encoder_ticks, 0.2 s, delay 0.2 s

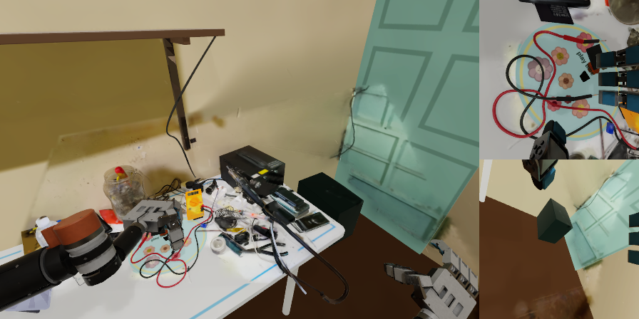R joints 115 -86 22 34 -64 -105 -13, 565 -517 -8, 70 10 -70, -11 99 3, 141, tips -102 -34 150, -164 -201 127, -135 -219 125, -105 -237 123. L joints -144 -73 -23 92 13 -64 108, 625 220 58, -15 -3 -99, 89 44 -15, 76, tips -101 55 141, -119 146 144, -91 162 142, -60 172 138. Torso joints 280. Base. Camera 124 -1 655, 86 1 -51, 0 -100 -1
3356,1070,2298,2439,1323,848,1903,141,-102,-34,150,-164,-201,127,-135,-219,125,-105,-237,123,411,1217,1790,3089,2199,1320,3280,76,-101,55,141,-119,146,144,-91,162,142,-60,172,138,280,0,0,2048

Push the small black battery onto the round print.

3356,1070,2298,2439,1323,848,1903,142,-102,-34,150,-164,-201,127,-135,-219,125,-105,-237,123,388,1217,1778,3083,2175,1304,3298,80,-101,55,141,-119,146,144,-91,162,142,-60,172,138,280,0,0,2048
